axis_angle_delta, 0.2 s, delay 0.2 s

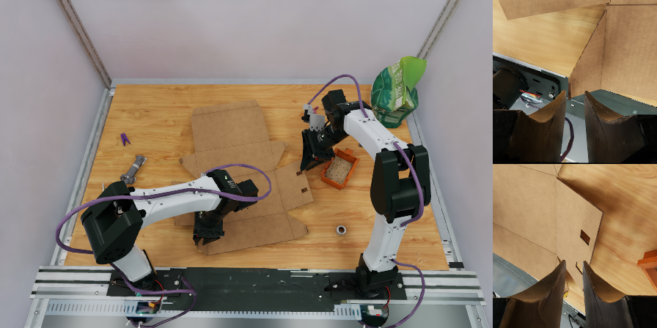R 332 -152 89, 1 50 -87, 26 -84 -48, 20. L 104 153 73, 2 37 -93, 5 -93 -37, 18. Camera -162 10 956, 50 2 -87, 1 -100 -1

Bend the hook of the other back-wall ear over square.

right position: 7.3 1.5 -0.7; rotation: 0.82 -0.57 0.06 20.3; gripper: 2.1
left position: -0.1 0.6 -0.1; rotation: 0.48 -0.78 0.40 2.7; gripper: 1.9
